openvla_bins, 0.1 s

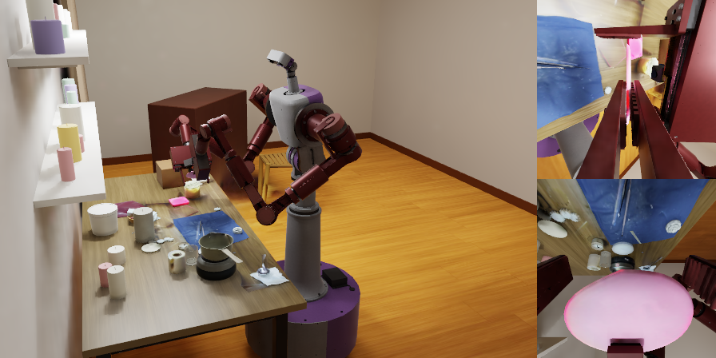R -297 9 1958, 25 89 -39, 94 -12 32, 92. L -291 -32 1922, -24 45 86, -25 -88 40, 3. Base. Head 0 57. Camera 873, 0 -94 -34

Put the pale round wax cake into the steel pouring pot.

128 128 128 128 128 128 255 128 122 126 128 128 130 0 128 128 128 128 128
